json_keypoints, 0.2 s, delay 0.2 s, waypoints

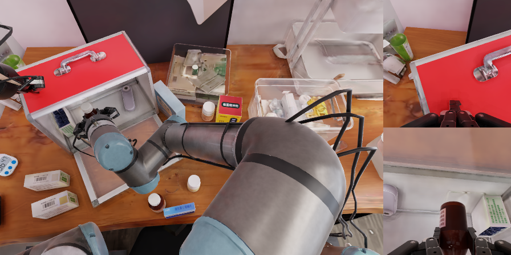R 452 294 101, 65 48 -59, -60 80 0, 41. L 442 383 261, 48 7 -87, 13 -99 -1, 0. Camera 79 -3 753, 45 -3 -89, -3 -100 2
{"right": {"points": [374.1, 236.0, 172.5, 469.8, 269.4, 101.4, 433.7, 318.0, 101.5]}, "left": {"points": [383.7, 374.4, 365.4, 443.0, 372.7, 260.6, 440.4, 392.7, 260.8]}}

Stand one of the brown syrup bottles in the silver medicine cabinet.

{"right": {"points": [399.3, 255.0, 156.8, 483.6, 304.5, 86.5, 471.0, 321.5, 86.5]}, "left": {"points": [384.8, 374.8, 364.3, 441.7, 372.2, 258.1, 439.1, 392.1, 258.2]}}
